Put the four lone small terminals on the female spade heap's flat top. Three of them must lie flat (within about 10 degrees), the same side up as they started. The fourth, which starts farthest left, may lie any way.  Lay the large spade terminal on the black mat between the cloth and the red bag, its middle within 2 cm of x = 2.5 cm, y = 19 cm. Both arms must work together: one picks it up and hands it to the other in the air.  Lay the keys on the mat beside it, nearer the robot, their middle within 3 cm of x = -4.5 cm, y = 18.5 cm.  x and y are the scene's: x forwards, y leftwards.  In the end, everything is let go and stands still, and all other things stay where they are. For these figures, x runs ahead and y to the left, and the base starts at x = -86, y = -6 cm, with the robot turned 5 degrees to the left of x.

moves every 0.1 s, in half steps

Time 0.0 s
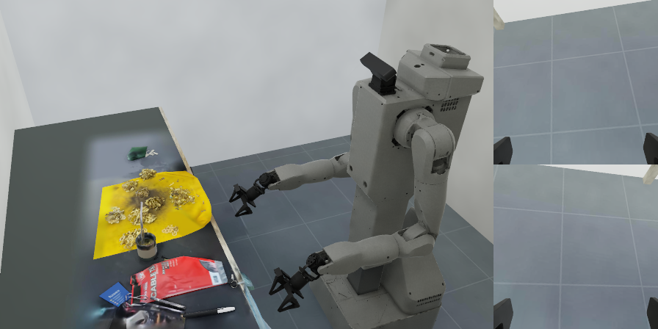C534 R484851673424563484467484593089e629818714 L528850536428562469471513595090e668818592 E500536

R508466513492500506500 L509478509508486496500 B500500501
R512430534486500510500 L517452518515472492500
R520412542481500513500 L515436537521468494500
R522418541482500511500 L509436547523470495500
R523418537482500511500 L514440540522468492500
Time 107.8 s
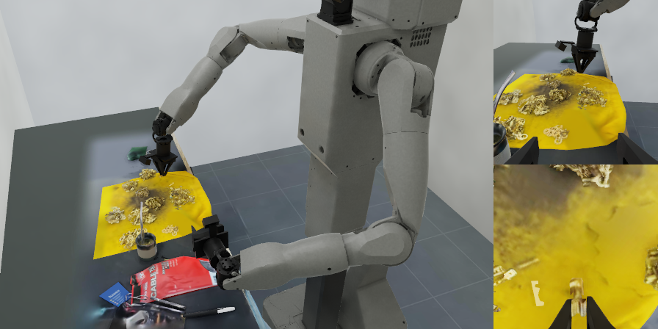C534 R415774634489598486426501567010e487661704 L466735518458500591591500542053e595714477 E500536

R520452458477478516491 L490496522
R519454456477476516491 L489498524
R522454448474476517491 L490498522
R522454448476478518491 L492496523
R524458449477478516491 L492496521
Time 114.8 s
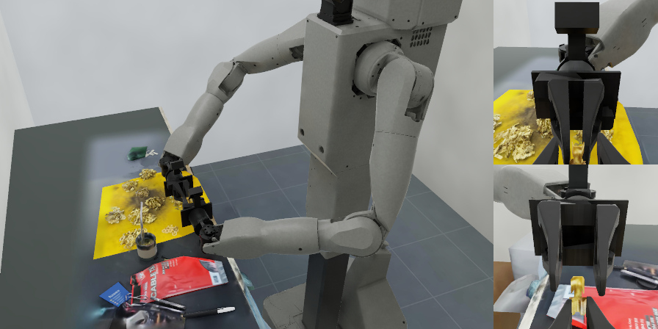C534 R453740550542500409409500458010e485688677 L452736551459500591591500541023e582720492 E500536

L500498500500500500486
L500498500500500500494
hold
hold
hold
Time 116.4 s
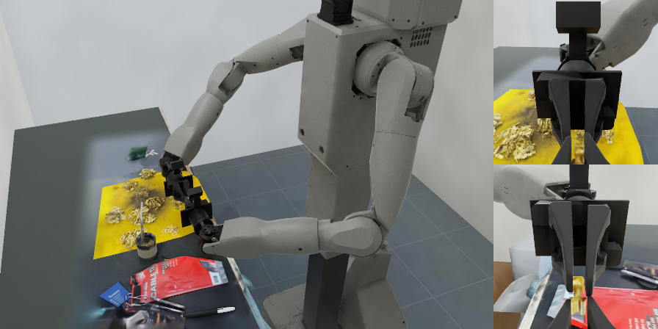C534 R453740550542500409409500458016e485688677 L452736551458500591591500542009e582720492 E500536

R499496497
R502500501500500500491
R502500501500500500490
R502500501500498500494
hold
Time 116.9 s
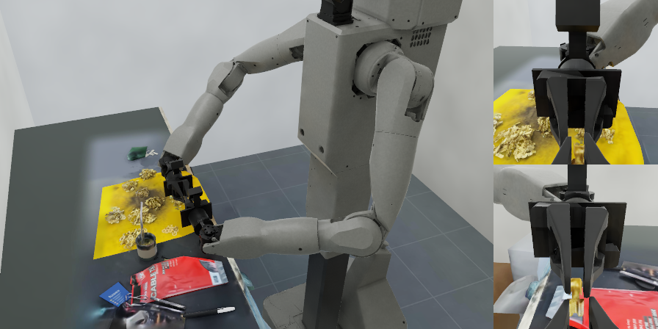C534 R452740550541500409409500459013e485688677 L452736551458500591591499542009e582720492 E500536

hold
hold
R500498500500500500511
R500498500500500500511
R500498500500500500506
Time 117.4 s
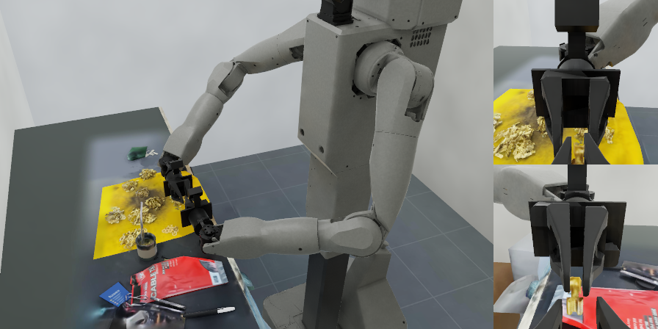C534 R452740550542500409409500458022e485688677 L452736551458500591591499542009e582720492 E500536

hold
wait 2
R491496518
R485498537
R474498556 L508502479
R462500571 L517508459498500499493
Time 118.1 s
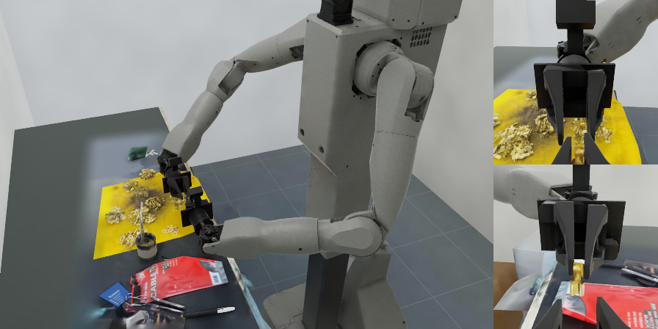C534 R450740557543499410410500457023e486687680 L453736551459500591591499541009e582719491 E500536

R469500556 L514510460
R472498555 L506514468487498494493
R473498562 L501516485477500492493
R470498563 L497514492476500491493
R466500568e516498523 L492508494476500491493
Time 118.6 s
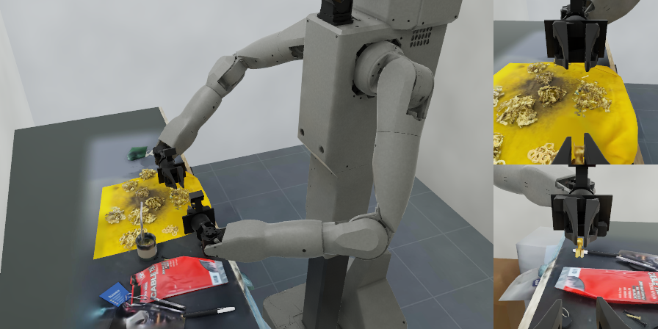C534 R443740571543499410410499457023e487685685 L454741545459516590591499541009e584717486 E500536

R464498572e516500523 L492514494474500490493
R470504568 L495516496476502491493
R489508541 L490520493471502491493
R498504514 L488526492464502487493
L487524494462500487493
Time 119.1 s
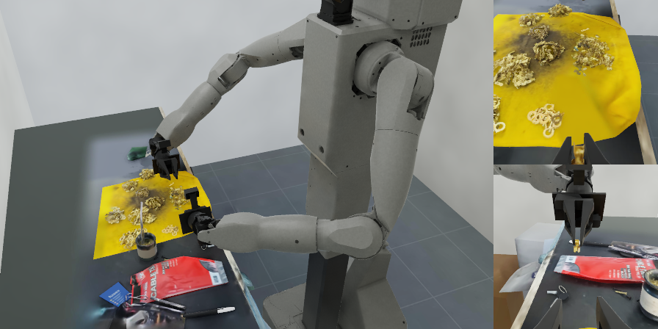C534 R437740583541500409409499459023e489684688 L453748545465544583592500539009e579713481 E500536

R499496497 L486520493464500487493
R499496497 L486524493464502487493
R502496496 L487526494464502487493
R502496496 L485522495464502487493
R500496500 L484522497464502487493
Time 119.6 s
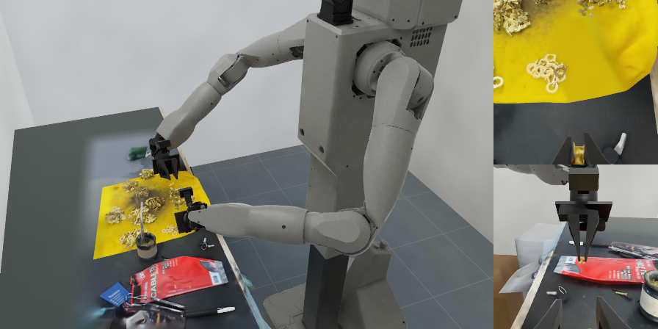C534 R437740583541500409409499459023e489684688 L452757543474573563593501538009e570707479 E500536

R498496499 L482520500464502487493
L483520499464502487493
L483522499464502487493e447480519
L483522499464500487493e445480523
L483522503464500487493
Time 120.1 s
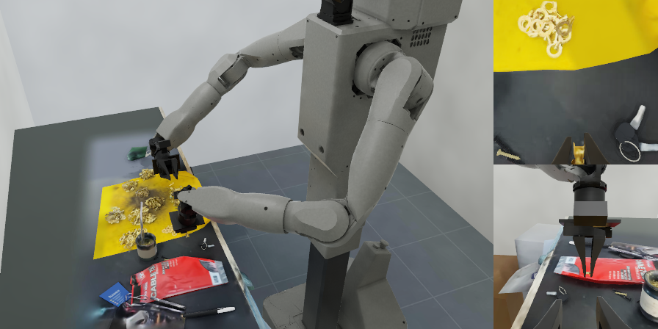C534 R437740583541500409409499459023e489685688 L450766542486592536593500536009e557702482 E500536

L487522505465502486493
L480518500464502487493
Re506506501 L481514498464502487493
Re508506502 L483524499471502491493
R506504501 L483528503480502495493
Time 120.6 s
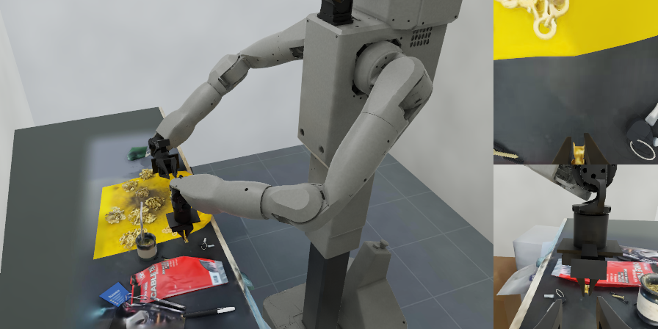C534 R436739582541499409409499459023e489685688 L448773542497600508594500534009e544696489 E500536

R505504503 L490530502486500496493
L497528501490500498493e493510530
R497496501 L498524499495500497493e500512524
L503522504497498496493
L503518504
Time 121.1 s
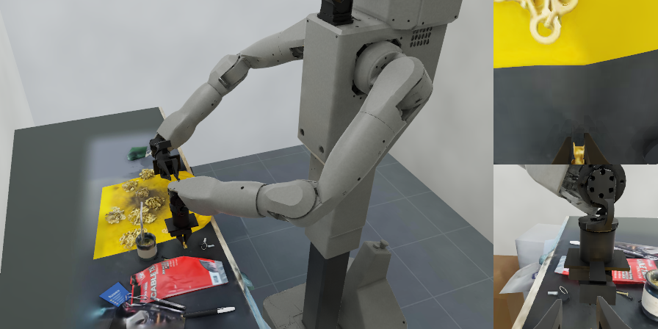C534 R437740583541500409409500459023e490686688 L447780541500600501594499535009e541698495 E500536

L500514500496500498493
L498510504
L498510504
L499512502
L500510500499500502514
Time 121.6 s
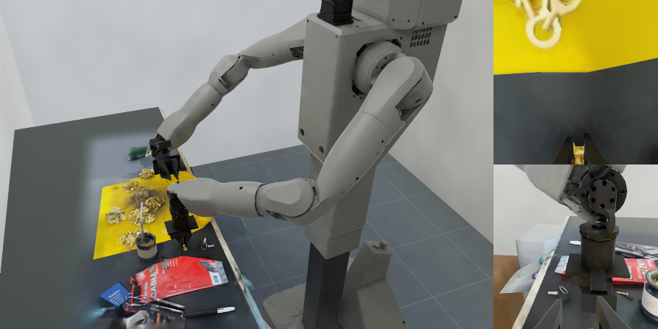C534 R437740583541500409409500459023e490686688 L447783541501600500594499535009e541698496 E500536

L502504501e507508508
hold
L508506506501500498492
L503502504501502498491
L503502504500502500494
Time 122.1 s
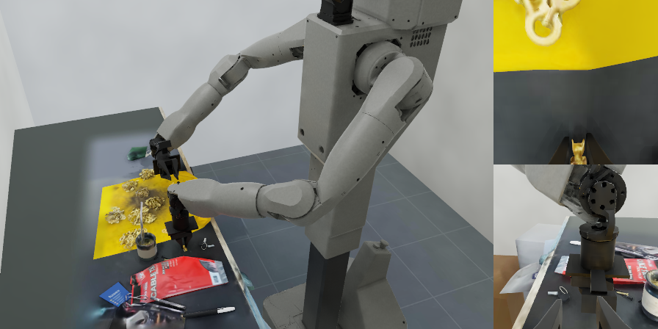C534 R437740583541500409409500459023e490686688 L447783541501600500594499535012e541699497 E500536

hold
hold
hold
L499502502500500500511
L501500503500500500511
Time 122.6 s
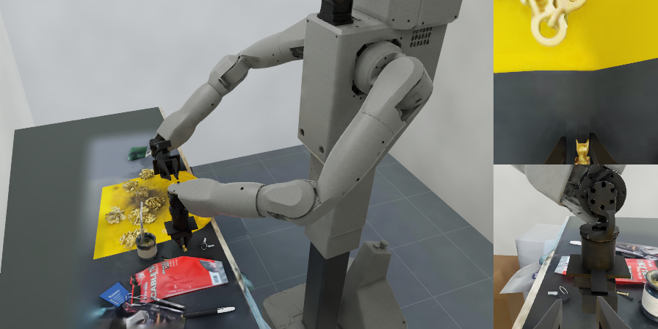C534 R437740583541500409409500459023e490686688 L446783540499600499594501535019e541699497 E500536

L503500504501500498506
L507500503
L507500503
L507500503
L507500503
L507500503
L505500503
hold
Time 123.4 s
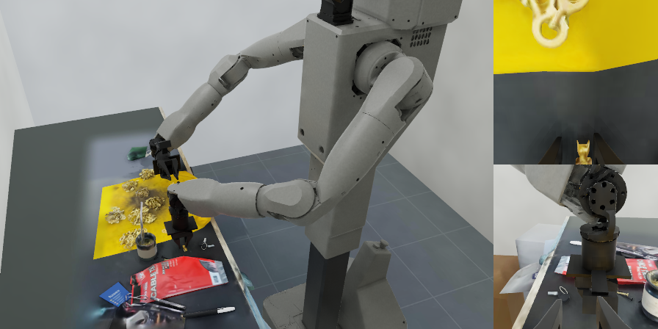C534 R437740582541500409409500459023e490686688 L446783541500600499594501535021e542699497 E500536

hold
L503476499
L503452499
L499428484506500505505
L486410460514498513505
L486402431517494515507
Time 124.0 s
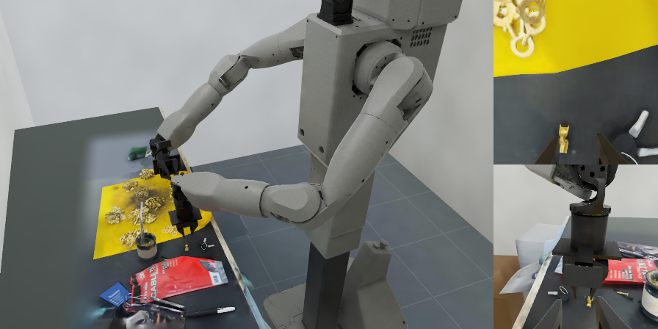C534 R437740583541500409409500459023e490686688 L450772544500600510595497532026e545698491 E500536

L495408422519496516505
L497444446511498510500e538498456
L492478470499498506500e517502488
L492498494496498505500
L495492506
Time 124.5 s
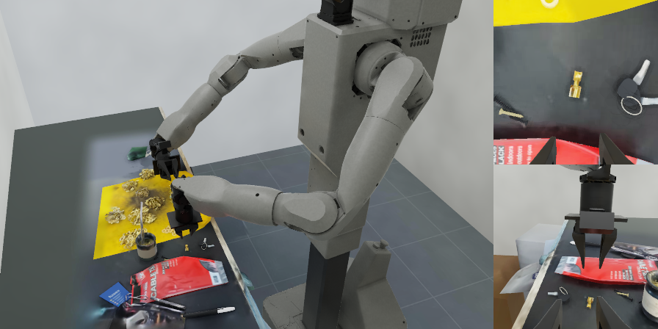C534 R437740582541500409409500459023e490686688 L452765535497599517594497534029e552698482 E500536

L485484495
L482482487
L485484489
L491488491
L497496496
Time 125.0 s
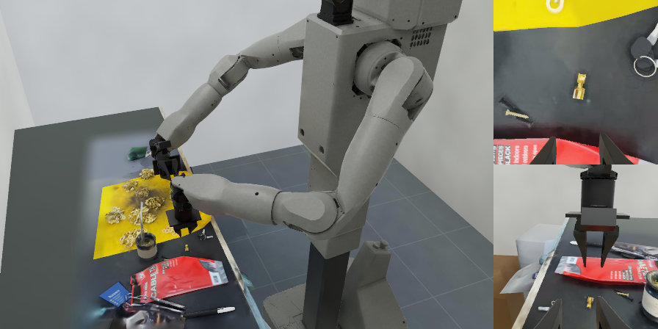C534 R437740582541500409409500459023e490686688 L450763535495599516594499534029e551697482 E500536

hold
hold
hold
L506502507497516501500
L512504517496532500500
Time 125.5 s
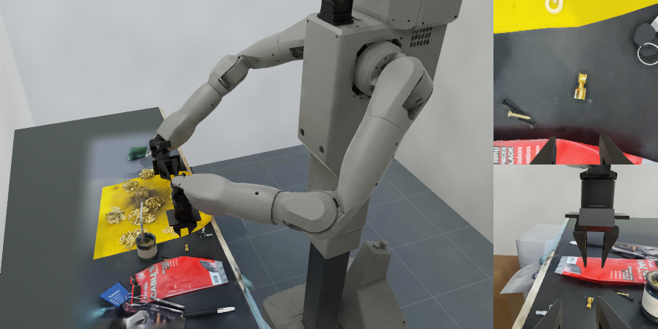C534 R437740582541500409409500459023e490686688 L451763535495599515596500528029e551697482 E500536

L515504525496540500508
L510500525495538502508
L510500527495538502507
L511500527495538502500
L511500527495540502506
